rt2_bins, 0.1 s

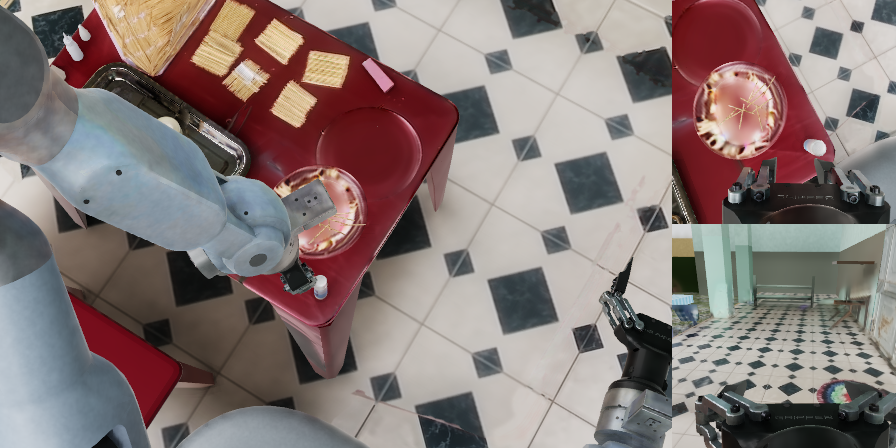R 547 -221 158, 96 11 -24, 12 -99 2, 103. L 316 200 105, 15 -9 -98, -50 -87 1, 42. Camera 122 26 1210, 23 14 -96, 52 -85 0

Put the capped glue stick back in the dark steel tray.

0 128 128 128 128 128 128 0 127 125 128 128 128 128 152
